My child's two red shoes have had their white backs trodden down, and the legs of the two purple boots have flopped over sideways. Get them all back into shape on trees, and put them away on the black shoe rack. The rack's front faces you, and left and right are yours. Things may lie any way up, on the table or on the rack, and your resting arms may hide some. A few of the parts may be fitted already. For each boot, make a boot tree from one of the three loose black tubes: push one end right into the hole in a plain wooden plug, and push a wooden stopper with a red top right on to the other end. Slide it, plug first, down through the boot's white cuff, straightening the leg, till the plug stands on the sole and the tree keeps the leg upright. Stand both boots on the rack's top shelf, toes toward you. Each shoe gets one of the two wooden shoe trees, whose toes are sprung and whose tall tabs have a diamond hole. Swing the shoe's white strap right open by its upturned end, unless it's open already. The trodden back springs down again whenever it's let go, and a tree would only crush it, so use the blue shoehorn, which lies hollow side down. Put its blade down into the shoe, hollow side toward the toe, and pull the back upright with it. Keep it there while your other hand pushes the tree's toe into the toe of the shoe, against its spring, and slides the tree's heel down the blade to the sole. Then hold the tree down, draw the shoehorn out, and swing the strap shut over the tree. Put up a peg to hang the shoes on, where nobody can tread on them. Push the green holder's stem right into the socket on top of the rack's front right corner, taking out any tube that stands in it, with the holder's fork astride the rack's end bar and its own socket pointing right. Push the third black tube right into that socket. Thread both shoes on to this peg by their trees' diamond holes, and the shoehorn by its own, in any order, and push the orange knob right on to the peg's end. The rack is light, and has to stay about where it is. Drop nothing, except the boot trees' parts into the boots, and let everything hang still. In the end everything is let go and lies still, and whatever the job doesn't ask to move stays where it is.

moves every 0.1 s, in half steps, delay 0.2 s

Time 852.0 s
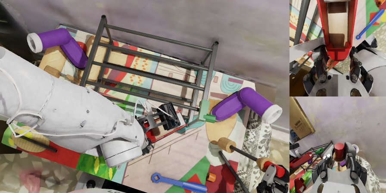C578 R598673238516468593592540498029e544657123 L504689258525596510536500407067e444565270

R569494486511508513490 L507566485499524503490
R569494486511508513490 L508566487499524503490
R572494487511508513490 L510566486498526501490
R572492487511508513490 L510566488498526501490
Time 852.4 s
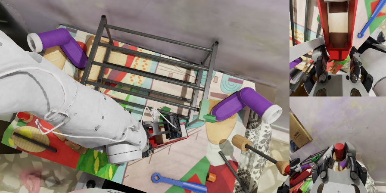C578 R612671234527463589587550495029e551657124 L507701255526597505518500402067e451574272

R572492487510510511490e541498507 L508566487499526503490e529558509
R571494491511510513490e545502512 L509566488501526502490e524562508
R571498498512510515490 L509568484498524501490
R570498500514508514490 L509566484498526501490
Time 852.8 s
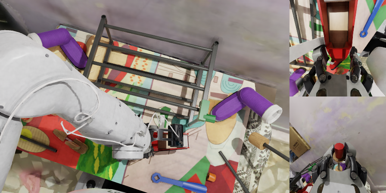C578 R629669231538458582580560493029e558659126 L509715253526597499496500400067e460585273

R561504516515508512490 L508562487498524501490
R548510527513508508490 L507554489498520501490e506558506
R538510529513508506490 L505546492500516500490e495556510
R534506524511506507490 L505538490498510501490
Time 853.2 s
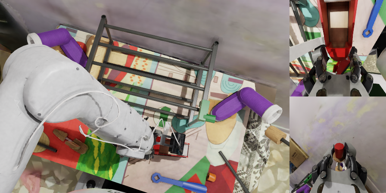C578 R641670233547455576574567494029e564662132 L511727251525597494478500402067e464595273

R526504520508504505490e523512528 L503530490498510501490
R514502514 L500526494498508501490
R505502507 L501522496e486532509
L501518496e481532511
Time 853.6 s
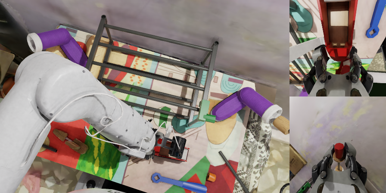C578 R646672236551452571571570495029e566665137 L512733250525597492472499404067e464602274

L500514494
L500514494
L499514496500502500490
Re513492495 L499514498e489524504
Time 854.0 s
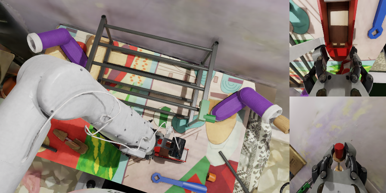C578 R646672236551452571571570495029e567665138 L512736250525597492472499404067e462606275

Re513492495 L501510496e487520505
L501504496
L501500496
hold
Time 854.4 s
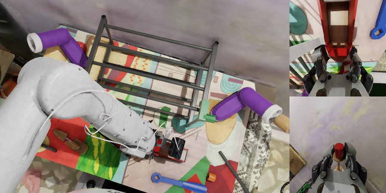C578 R646671237551452571572570496029e569665138 L512738250524597492471499404067e461609275

hold
hold
hold
hold
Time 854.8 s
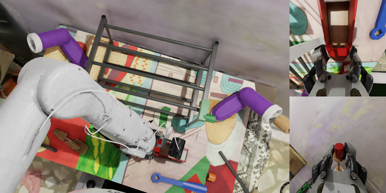C578 R646672236551452571571570496029e569664138 L512738250525597492471499404067e461609275

L499504498
L499506498
L500508500
L500508500
L502508499
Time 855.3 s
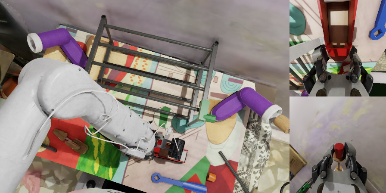C578 R646672236551452571571570496029e569664137 L512739250524597491471499404067e461610275

L502508499e489518504
L500506500e487514505
L500500500
hold
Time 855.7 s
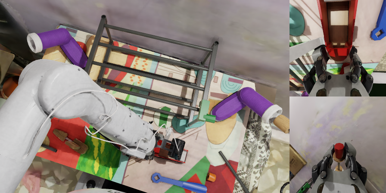C578 R646672236551452571571570496029e569664137 L512740249525597491470499404067e460612276

L500498500
hold
L498500501500500500518
L498500501500500500518
L500500500500500500516
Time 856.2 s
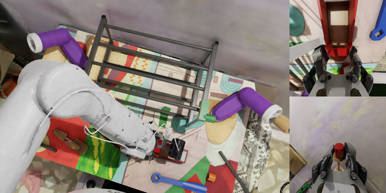C578 R646672236551452571571570496029e569664137 L512740249524597491471499404068e459612276

hold
hold
hold
hold
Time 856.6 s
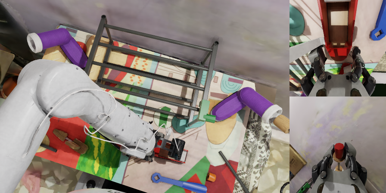C578 R646672236551452571571570496029e569664137 L512740249524597491471499404084e458610276

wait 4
L491466503
L483430506
L487416505498506484500
L493418498495510470500e425448527
L489428493493510469500e417464523
L497434491494510466500
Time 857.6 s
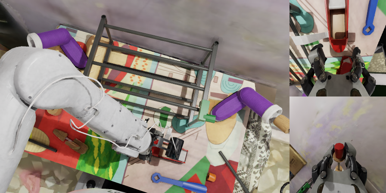C578 R646672236551452571571570496029e569664137 L510725250534593489466501406084e451601279

L497438491493512464500
L493440492493512464500
L495442493494512466500
L497444491492512467500
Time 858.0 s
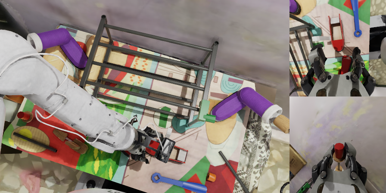C578 R646672236551452571571570496029e569664137 L511713248554582482460506409084e438596282

L497444492492512467500e430504502
L497446492494510466500e432512499
L503448490493510464500
L504454488493512464500
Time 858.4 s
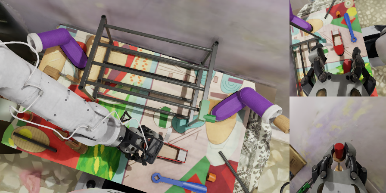C578 R646672236551452571571570496029e569664137 L511700246573562472453515413084e425595283

L505458492493510464500
L506458494492510465500
L501478497495506481500
hold
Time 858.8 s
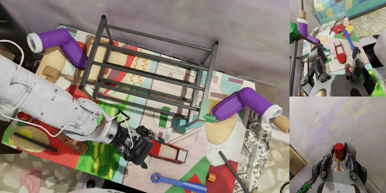C578 R646672236551452571571570496029e569664137 L512689243584539461451523416084e418598282

hold
hold
R493504509503500497490
R483510517504498492490
R479516525503498497490
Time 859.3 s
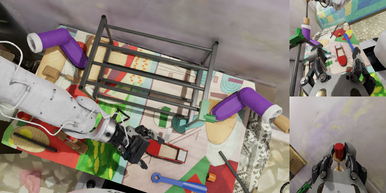C578 R646672237551451571572569496029e568665139 L512689244584537461451524416084e417599282

R484518527
R479524535
R473530544e501518533
R466534553e502520540
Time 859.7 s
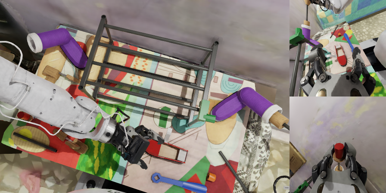C578 R642676242549450571574568497029e567668143 L512689244584537461451524416084e417599282

R463532558499498498490
R477518538
R474484541488500491490
R465454555475500484490
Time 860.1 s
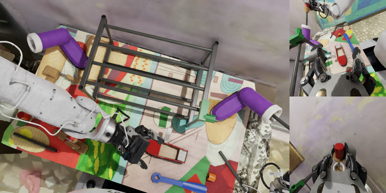C578 R636682251549450571574567497029e567671148 L512689244584537461451524416084e417599282

R453436566471496479490
R454432561471496479490
R453438564468498477490
R450444567468498477490
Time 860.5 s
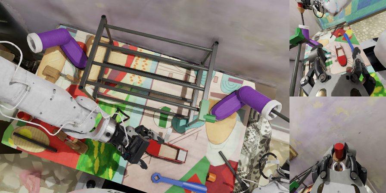C578 R629672263543459580582555484029e568670146 L512689244584537461451524416084e417599282

R450456563472498480490
R453466559475498484490
R461476550478496487490
R461478550478496487490
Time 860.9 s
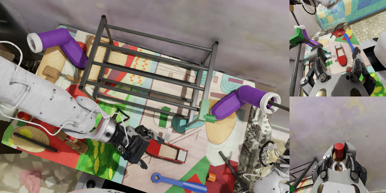C578 R621663275539472588588538473029e572668145 L512689244584537461451524416084e417599282

R459478557478498485490
R463482551480498486490
R463484551480498486490
R460486559477498483490
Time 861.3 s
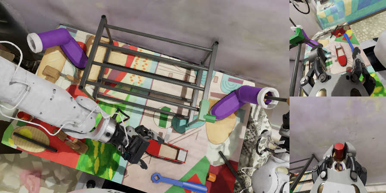C578 R614660285536482592592525469029e577667149 L512689244584537461451524416084e417599282

R463490551480498486490
R463498551480498486490e517506547
R460504559478500485490e518506557
R467506550481500488490
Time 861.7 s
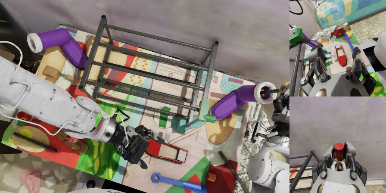C578 R607658295534493594594509467029e582667157 L512689244584537461451524416084e417599282

R479526531491498493490
R491548516497500497490
R496540508
R499534503
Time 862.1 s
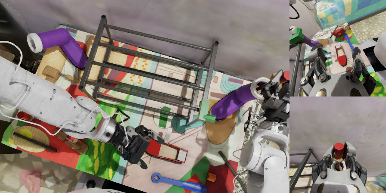C578 R603664302534499594594500466029e584668163 L512689244584537461451524416084e417599282

R501534502
R500542500
R498526501
R498522501
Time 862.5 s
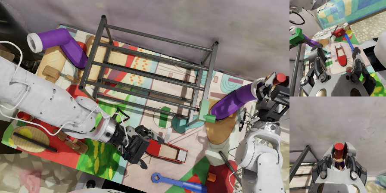C578 R603670302534499594594501466029e582669164 L512689244584537461451524416084e417599282

R500520500
R500522500
R500518500
R498520501
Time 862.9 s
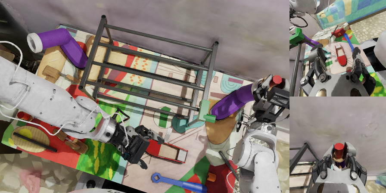C578 R603674303534500594594501466029e581670164 L512689244584537461451524416084e417599282

R498518501
R498518501
R500514500
R500508500
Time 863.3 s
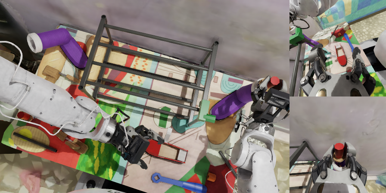C578 R602677303534500594594500466029e580670164 L512689244584537461451524416084e417599282

hold
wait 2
R498508501
R498514501
R500516500
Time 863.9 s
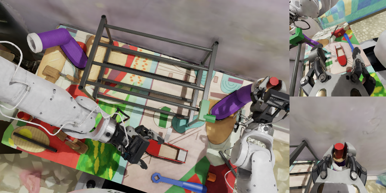C578 R602678303534500594594500466029e579671164 L512689244584537461451524416084e417599282

R500514500
R500512500
R498512501
R498512501
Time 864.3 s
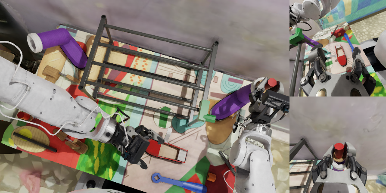C578 R603682302534500594594500466029e579671164 L512689244584537461451524416084e417599282

R498514501499498498490
R498512501
R500512500
R502512499
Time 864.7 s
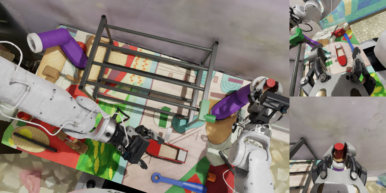C578 R602682303533499594594500467029e578671164 L512689244584537461451524416084e417599282

R502512499
R502512499
R501512497
R501512497
R501512497
R501512497496500501518
R499512498496500501518
R499510498498500501515
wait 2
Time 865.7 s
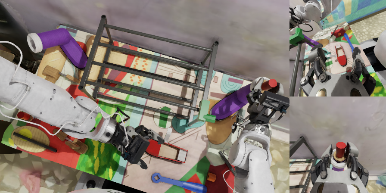C578 R602683303533500594594500467045e578671164 L512689244584537461451524416084e417599282

hold
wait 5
R493480479
R485458459
R482448443498500501540
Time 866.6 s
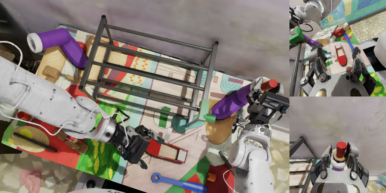C578 R602683301533501594594500467046e579670162 L512689244584537461451524416084e417599282

R484450438497500503540
R487464447497500503536
R491496452497500503517
R495526451496498508507
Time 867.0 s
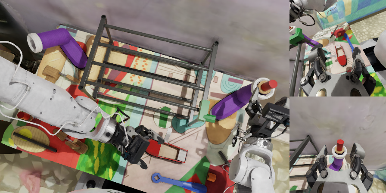C578 R599676289534505594594501466088e580666151 L512689244584537461451524416084e417599282

R498528460496498508500
R505536483499498504500
R507548502503496503500
R510560503501496504500
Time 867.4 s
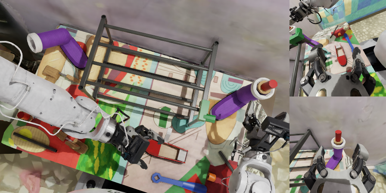C578 R598683282532509594595504468094e579663145 L512689244584537461451524416084e417599282

R509556512505496502500
R509554520507496502500e480526528
R508550523507496502500
R506524517
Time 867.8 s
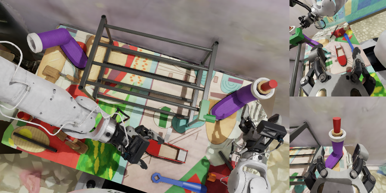C578 R599698283528510596596507471094e577666147 L512689244584537461451524416084e417599282

R504510522508498497500
R500506530509496495500
R502508529509496495500
R501502527509498495500
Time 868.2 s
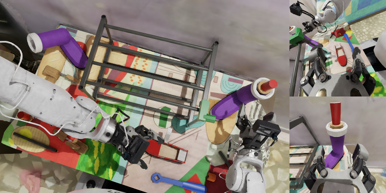C578 R600705287526507596596507473094e575669152 L512689244584537461451524416084e417599282

R502500523507498495500
R499496520508498497500
R500496519508498497500
R499496520508498497500
